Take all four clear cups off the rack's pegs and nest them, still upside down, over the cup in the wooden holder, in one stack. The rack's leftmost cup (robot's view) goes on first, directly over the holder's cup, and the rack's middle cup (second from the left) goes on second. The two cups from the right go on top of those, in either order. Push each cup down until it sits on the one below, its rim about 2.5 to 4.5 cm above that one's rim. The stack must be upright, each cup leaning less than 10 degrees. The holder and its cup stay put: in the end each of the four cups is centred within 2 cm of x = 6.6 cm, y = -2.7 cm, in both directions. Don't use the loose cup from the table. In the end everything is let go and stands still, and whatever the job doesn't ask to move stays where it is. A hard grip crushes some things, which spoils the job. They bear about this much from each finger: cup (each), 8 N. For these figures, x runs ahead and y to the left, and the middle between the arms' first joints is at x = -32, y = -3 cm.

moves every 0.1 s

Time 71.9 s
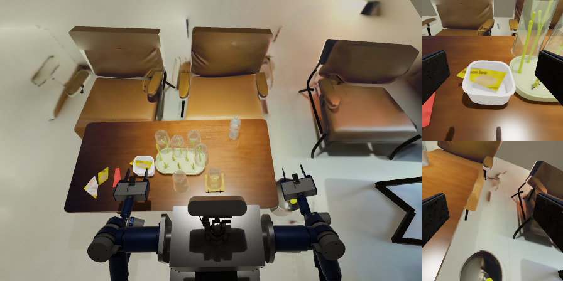C561 R604815386502538593595469511086e617796244 L401813382498536593600499502086e404798238

L504493508498504500500
R497497502 L507489514495508501500
R497497502 L512479525493514502500
R498498501 L515473532490518502500
R498498501 L515474535490519504500
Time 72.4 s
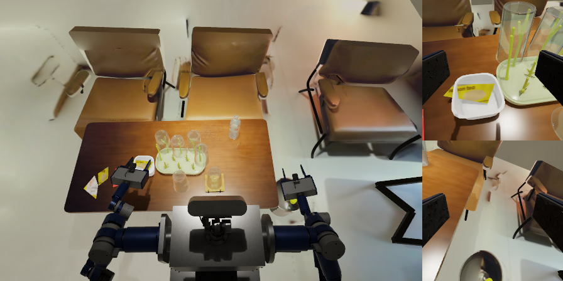C561 R604815386502538593595469511086e617796244 L407803394518548586598500479086e371797266

R498498501 L515479535491520505500
L513486532490520506500e432436576
L511490530490520507500e447428568
L509495529491520507500
L508497528492519507500
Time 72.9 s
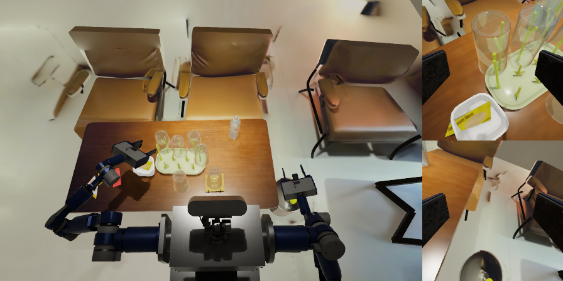C561 R604815386502538593595469511086e617796244 L415798411542565563581503442086e343767306

L509499527492519507500
L509500526491519507500
L510500526491518506500
L511501525492518506500
L510501519494514505500
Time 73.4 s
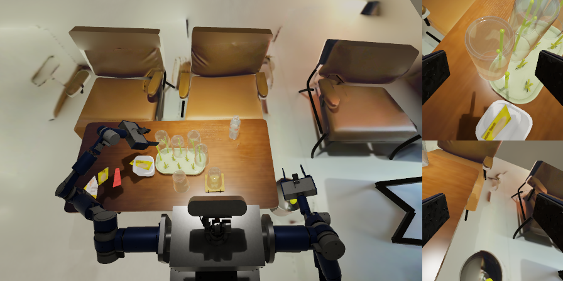C561 R604815386502538593595469511086e617796244 L419799424550579535555503416086e351755333

L508500514495510503500
L503502507496505502500
hold
L498503499
L498503499
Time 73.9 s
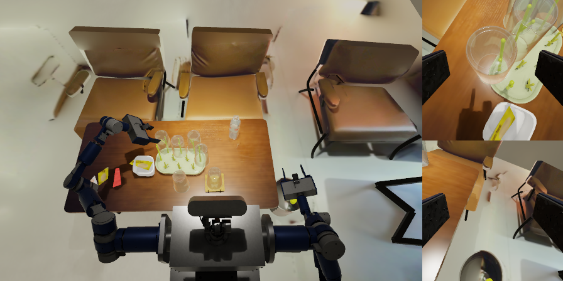C561 R604815386502538593595469511086e617796244 L421799427550582528548501412086e357752341

L497503499
L498502499
hold
L504510503501499499500
L508518506501499497500
L511523506
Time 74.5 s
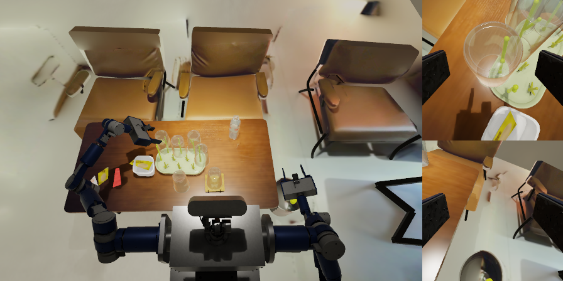C561 R604815386502538593595469511086e617796244 L423804429551581530550500413086e358755340

L514524507
L513521507
L512518506
L507510503500500500484
L502503500500501500483
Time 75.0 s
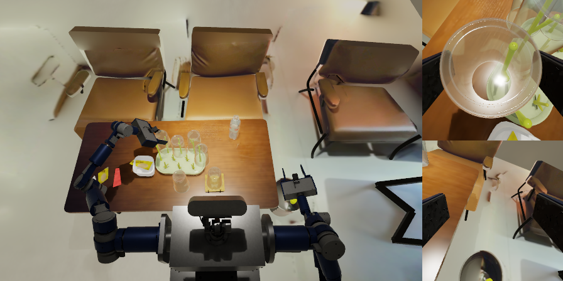C561 R604815386502538593595469511086e617796244 L429813432552580529549500413074e364760343

L500501500500500500494
hold
L500489500
L499479500
L499462500
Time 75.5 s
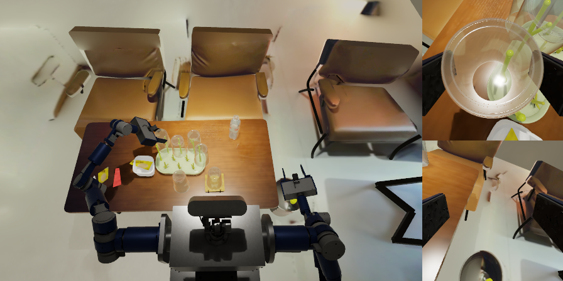C561 R604815386502538593595469511086e617796244 L429807431552581529549500413073e363757344

L500449500500500501500
L500442501
L500439501
L500445501500500501500
L500452501e513481512
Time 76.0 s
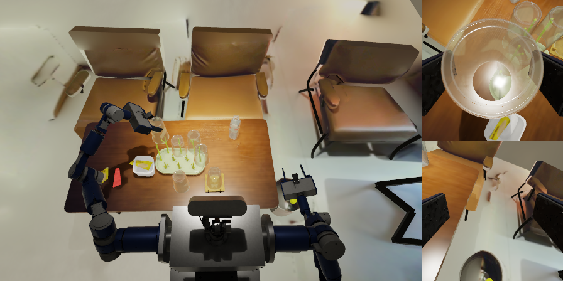C561 R604815386502538593595469511086e617796244 L428777431550582529549500413073e364743349

L500473500e510493507
L501494500
hold
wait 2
L508500495
L515500489
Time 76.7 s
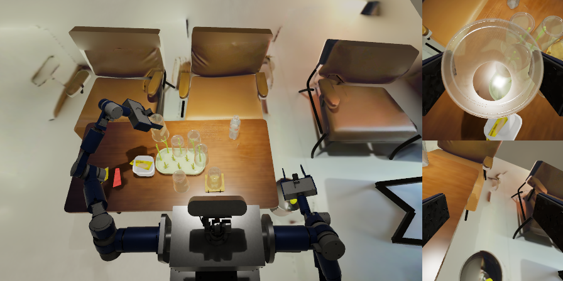C561 R604815386502538593595469511086e617796244 L430773430550581529550500413073e367743350

L529500479500499500500
L541500471
L548501466500499501500e516520504
L551501464e523522507
L554502462500499500500
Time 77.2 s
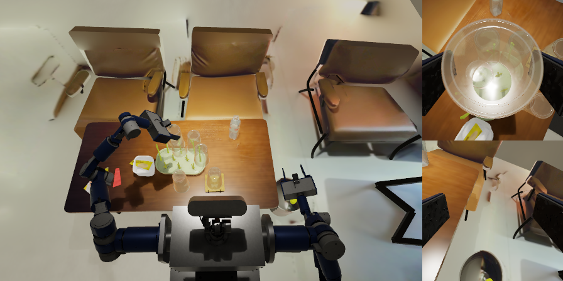C561 R604815386502538593595469511086e617796244 L455773413549582530553500415072e374750352

L552501463
L553500463501499500500
L553500463
L552502464500499500500e546515510
L550505465e553520507
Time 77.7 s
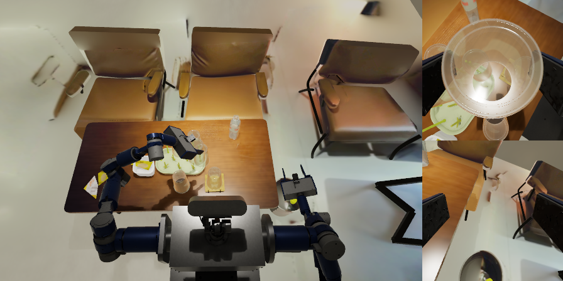C561 R604815386502538593595469511086e617796244 L483774394548582532556500417072e392756358

L547512467500500499500
L542516471
L534517476500499500500e541525492
L528516480e541529487
L515509489
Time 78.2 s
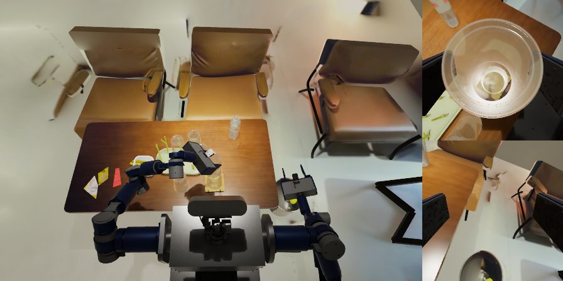C561 R604815386502538593595469511086e617796244 L502782381548582532556500417072e412767356

L504501497
hold
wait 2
L499512502
L499524503500500498500
L499536502e498541474
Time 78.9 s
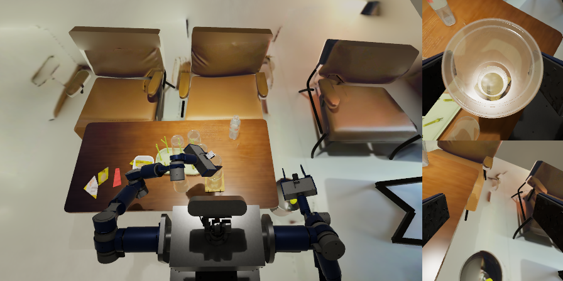C561 R604815386502538593595469511086e617796244 L502789382549581533556499417072e411773352

L499544501e503546467
L501546498
L500545499
L499539499e501531468
L499533499e508531466
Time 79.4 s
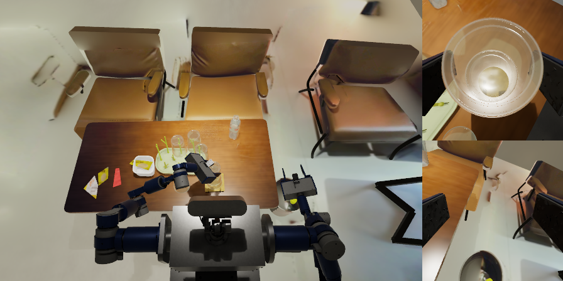C561 R604815386502538593595469511086e617796244 L502811382549581533556499417072e411791337

L501526498
L500519499
L500509500e506510486
L500502499e509507489
hold
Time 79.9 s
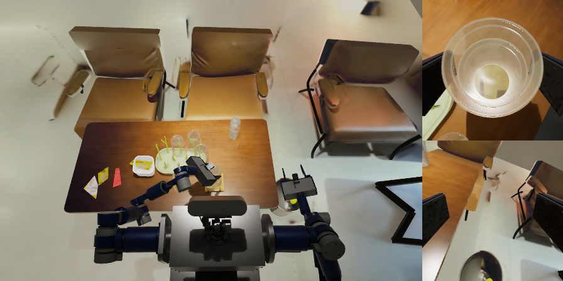C561 R604815386502538593595469511086e617796244 L502818382549581532557499418072e413797330

hold
hold
L500500500500500500514
L500500500500500500514
hold
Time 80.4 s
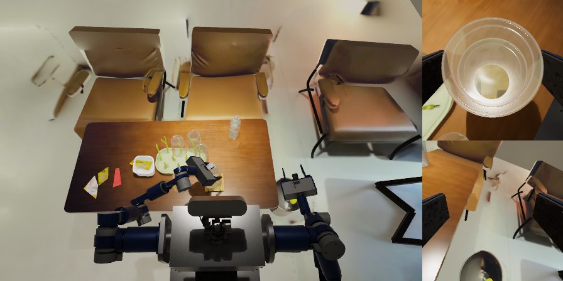C561 R604815386502538593595469511086e617796244 L502818382549581532557499418085e413797330

hold
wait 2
L497489499
L495478497
L490464499500501500500e517495505
L484455500e520491509
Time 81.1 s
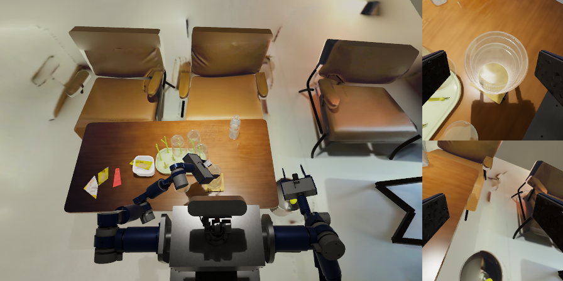C561 R604815386502538593595469511086e617796244 L498807381549581532556499417085e415795332

L472467514500505499500
L458482530501509500500
L451492537501509501500
L451496539500510501500
L451498539500510501500
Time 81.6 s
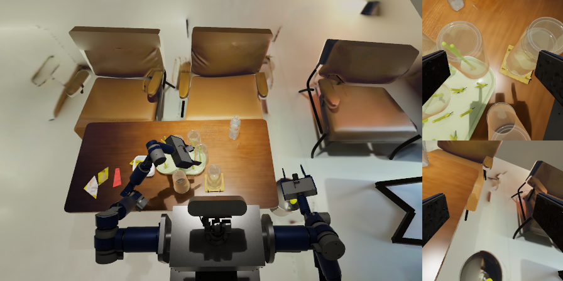C561 R604815386502538593595469511086e617796244 L475799397553581523540500408086e402786341

L451497539500509500500
L454500538500508500500
L456502536500507500500
L460504532500505500500
L463506530500504500500
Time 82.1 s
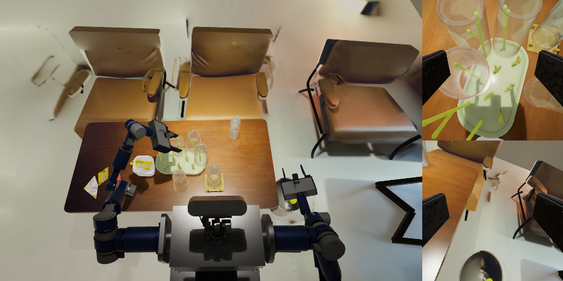C561 R604815386502538593595469511086e617796244 L451801416556582515526500404086e389775346

L470508525
L476507520500501500500
L488503510
L497500503
hold
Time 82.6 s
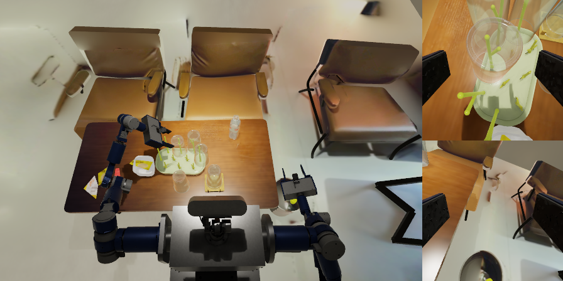C561 R604815386502538593595469511086e617796244 L442804423555582514525500403086e386771348

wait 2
L508505500504500500500
L515510500507500500500
L516518501504500500500
L515522504
L513519504
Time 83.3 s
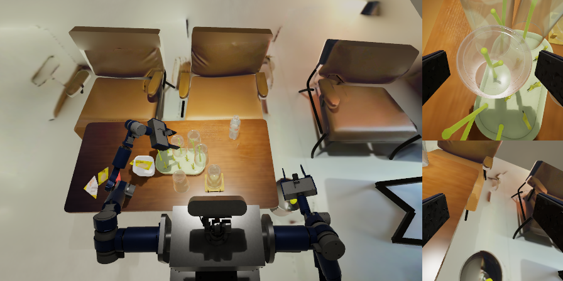C561 R604815386502538593595469511086e617796244 L450810424556580520525507403086e389776346

L511515503
L506508502501500500484
L502503500501500500484
L501501500500500500495
hold
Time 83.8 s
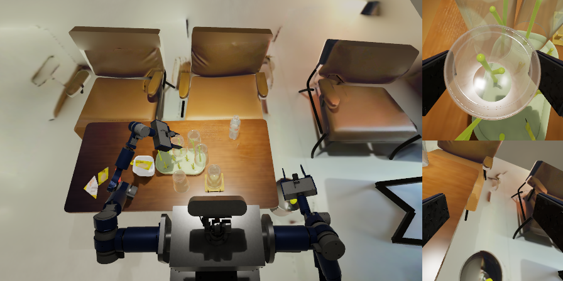C561 R604815386502538593595469511086e617796244 L452813425556580521525507403072e391777346

L498500500499500501500
L496500499499500503500
L497489499
L499478500
L500460500498500499500
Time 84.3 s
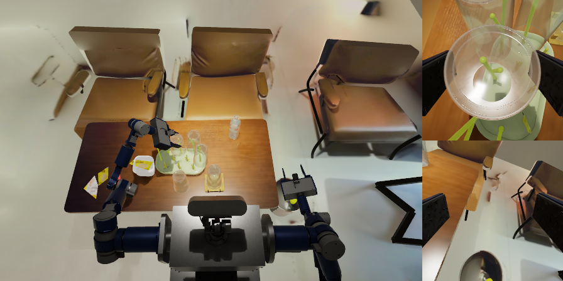C561 R604815386502538593595469511086e617796244 L451807424554582519525506403072e391773348

L499446499497500499500
L499438500498500499500
L499437500498500499500
L499442500
L500448500499500499500
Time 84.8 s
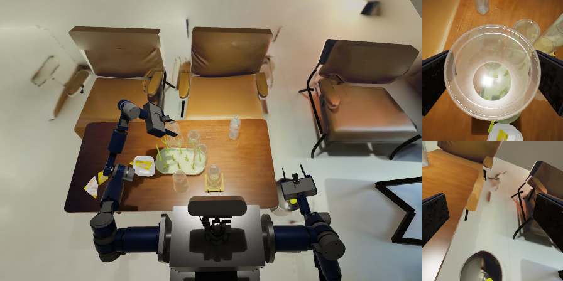C561 R604815386502538593595469511086e617796244 L450776424555582516525502403072e392756357

L500472500
L501493500
L500500500
hold
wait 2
L507501494500499500500
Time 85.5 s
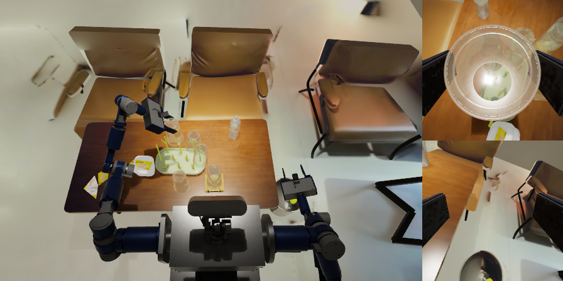C561 R604815386502538593595469511086e617796244 L451771424556582516526501403072e393753358

L514501489500498500500
L525502480499495500500
L534502472499493500500
L540503467500493500500
L543504465500491500500
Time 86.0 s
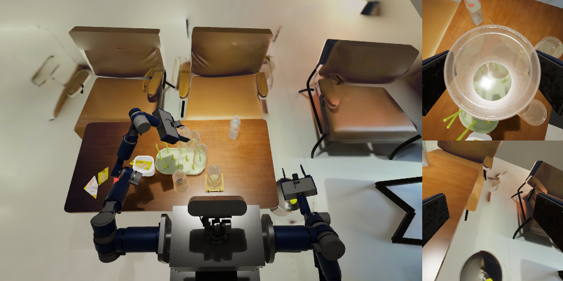C561 R604815386502538593595469511086e617796244 L468772410553582522538500407072e400762356

L544504464500491500500
L544503464500492500500
L542503466501493500500
L541503467501493500500
L539502468500494500500
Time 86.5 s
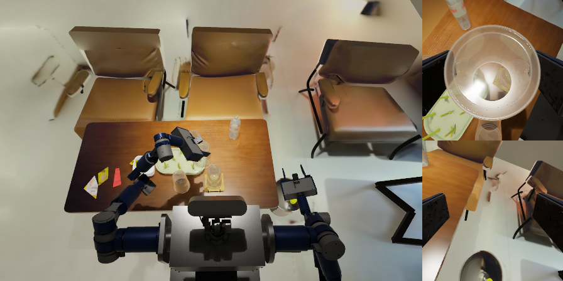C561 R604815386502538593595469511086e617796244 L491774392549582530552500415072e416769354

L536502470500496500500
L530502476500497500500
L524502481500497500500
L512501490e516504494
L503500498e508504496
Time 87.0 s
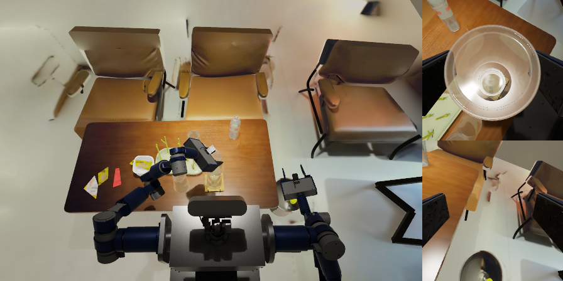C561 R604815386502538593595469511086e617796244 L503775382548582532557500418072e428771351

hold
hold
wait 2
L499512500
L499524500
L499536500
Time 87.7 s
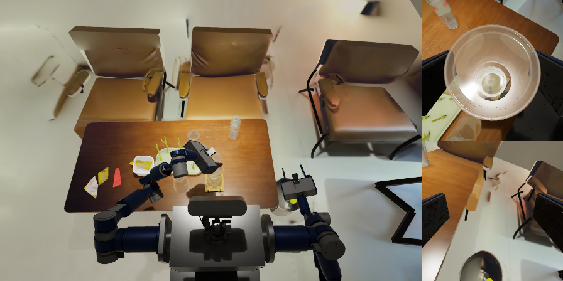C561 R604815386502538593595469511086e617796244 L503782382548582532557500417072e426776348

L499542500e490534477
L499544499e492535472
L500544499
L499539500
L499533500e496522476
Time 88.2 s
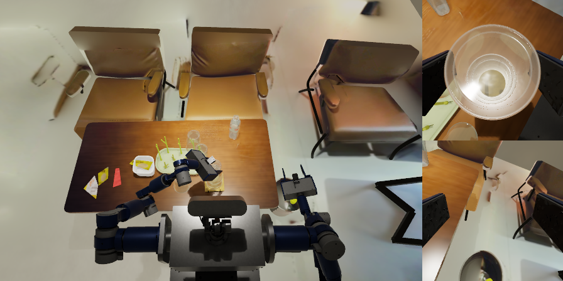C561 R604815386502538593595469511086e617796244 L503802382548582532557499418072e420789338

L499524499e503519476
L500518498
L500509500
L500503500
Le502502496
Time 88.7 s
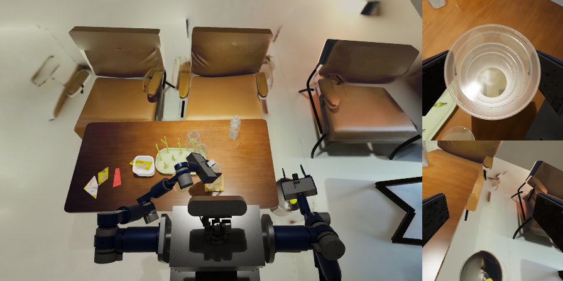C561 R604815386502538593595469511086e617796244 L503809382548582532557499418072e421795331

hold
hold
hold
hold
L500500500500500499514
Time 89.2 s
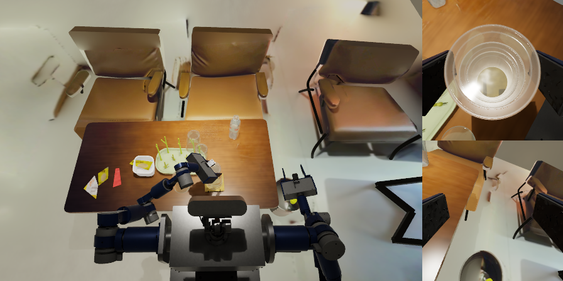C561 R604815386502538593595469511086e617796244 L503810382548582532557499418077e421795331

L500500500500500499514
hold
hold
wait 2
L500489500
L500479500
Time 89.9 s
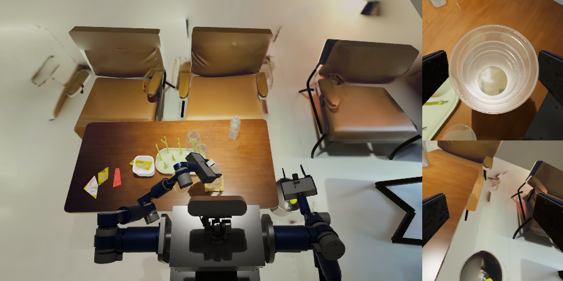C561 R604815386502538593595469511086e617796244 L502807382548582532557499418085e423794332

L498466503500498500500
L496457506500496500500e529482512
L489469518501489500500e526487505
L483484528500481500500
L479496531500478500500
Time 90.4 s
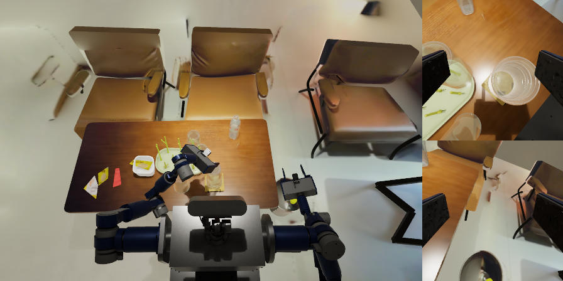C561 R604815386502538593595469511086e617796244 L496793391540582542573499432085e432788336

L479502531501478500500
L479505532500478501500
L479506532500479501500
L477506535501479500500e507498499
L475508537501479500500e507497500
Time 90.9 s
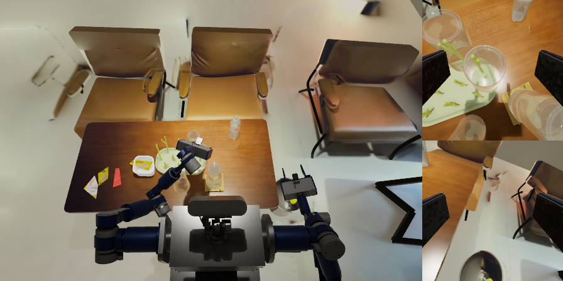C561 R604815386502538593595469511086e617796244 L483796409519582555595500468085e434786337

L476509536500482500500
L477510534500486500500
L480508529500489500500
L484507524500492500500
L492503513500496500500
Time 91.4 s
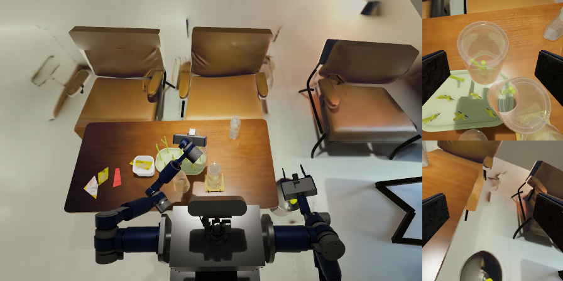C561 R604815386502538593595469511086e617796244 L474801424507582557599500489085e433784339

L498500503
hold
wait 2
L498508507498500503500
L495515514496500507500
L496520517497500505500
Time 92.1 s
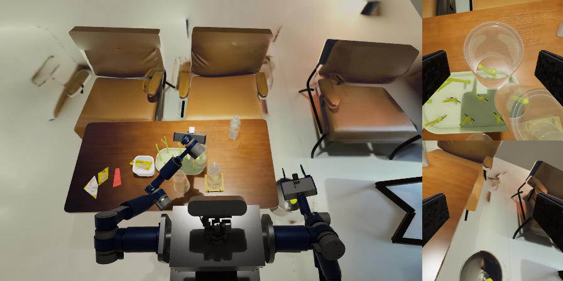C561 R604815386502538593595469511086e617796244 L471805429501584554599505490085e433781342

L499523518
L499522515
L500519512
L500510506500500501484
L500503501500500501484
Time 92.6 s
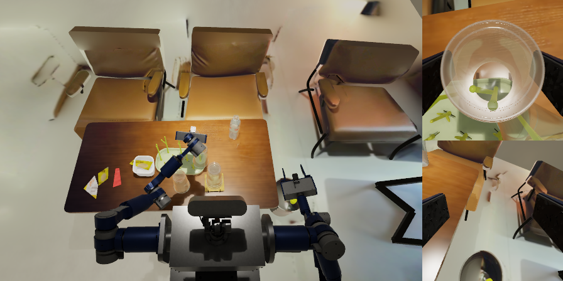C561 R604815386502538593595469511086e617796244 L472814435500584554599506490074e432781343

L500501501500500500495
hold
L500489500
L500478500500500499500
L501461501501500498500
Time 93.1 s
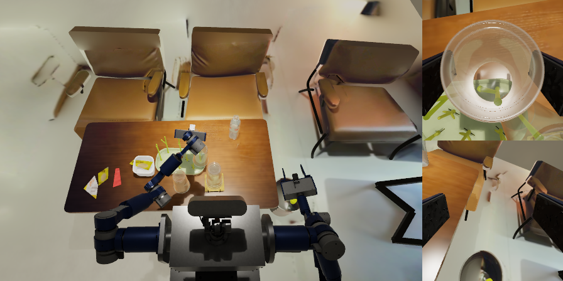C561 R604815386502538593595469511086e617796244 L471808435500584554599506490073e433778344

L501449501502500497500
L502442501503500497500
L501440501502500497500
L501444501502500497500
L501450501502500498500
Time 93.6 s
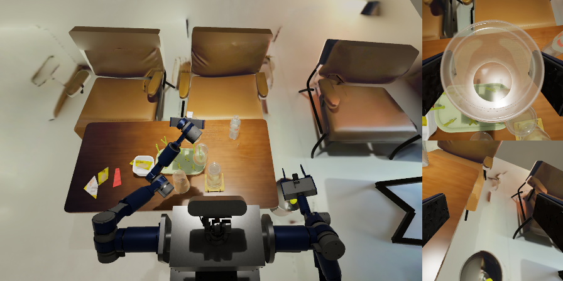C561 R604815386502538593595469511086e617796244 L471780435504582557600501491073e436766351

L501474501e509485504
L501493501e506497499
hold
hold
hold
L504499494500503500500
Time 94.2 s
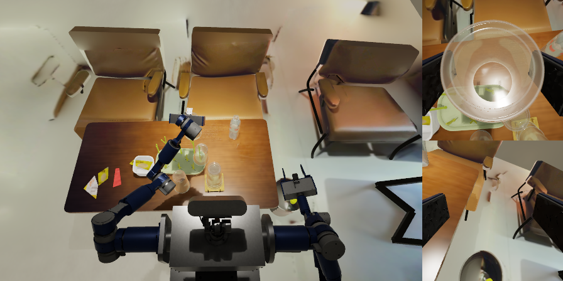C561 R604815386502538593595469511086e617796244 L472773435506581558599500490073e438762352

L508498487500507500500
L513497477500513499500
L518496468500517499500
L521496463500519500500
L523495460500521500500
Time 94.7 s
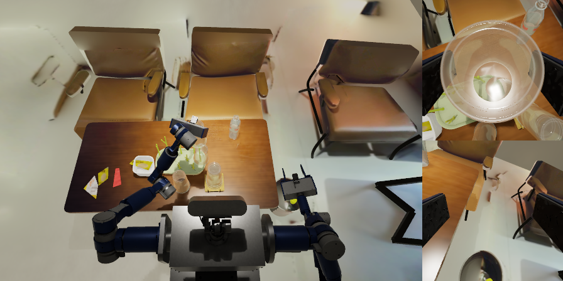C561 R604815386502538593595469511086e617796244 L481770419522581554592500461073e439767349

L523495459500521499500
L523495459500521499500
L525496457500521499500
L526496455500521499500
L524499456500518500500
